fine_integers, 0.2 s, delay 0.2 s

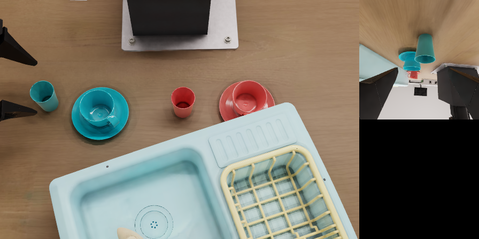R 208 -228 84, -4 73 -69, -99 -10 -5, 86. Camera 539 11 787, -36 1 -93, 2 100 0
20757,-22846,8353,-18420,16311,7489,8600

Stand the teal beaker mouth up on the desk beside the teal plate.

22055,-20769,16156,-19325,17027,6455,8596
